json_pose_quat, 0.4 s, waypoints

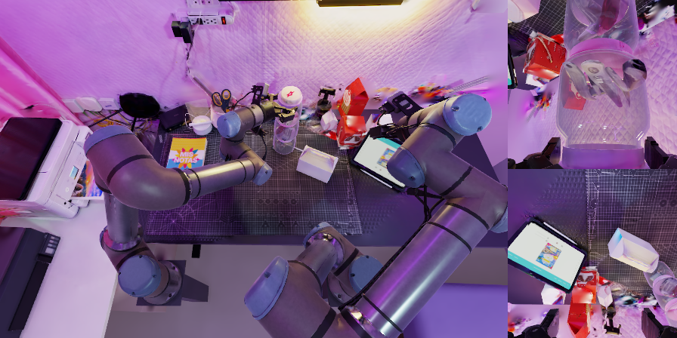R 371 -412 435, 48 -2 -87, 3 100 -1, 87. L 614 -134 319, 63 -70 -33, 74 67 0, 87. Camera -99 -26 1090, 48 2 -88, 1 -100 -2
{"right": {"position": [0.371, -0.412, 0.435], "rotation": [0.251, 0.011, 0.968, -0.007], "gripper": 0.087}, "left": {"position": [0.614, -0.134, 0.319], "rotation": [0.528, 0.331, 0.746, -0.233], "gripper": 0.087}}

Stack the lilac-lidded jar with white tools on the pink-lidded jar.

{"left": {"position": [0.592, -0.109, 0.323], "rotation": [0.530, 0.330, 0.745, -0.235], "gripper": 0.088}}
